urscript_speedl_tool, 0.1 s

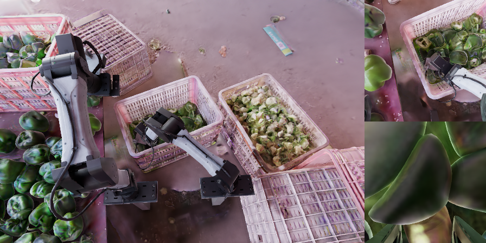R -205 1120 504, -17 95 25, 16 -22 96, 47. L -278 537 444, -2 88 47, 100 1 3, 98. Camera 1202, -2 86 51, 100 2 0

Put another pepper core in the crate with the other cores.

speedl(in_tool([-0.007, 0.000, 0.003, -0.02, 0.03, 0.00]), a=5) # right
rq_move(145) # right
speedl(in_tool([0.000, 0.000, 0.000, 0.00, 0.00, 0.00]), a=5) # left
rq_move(0) # left
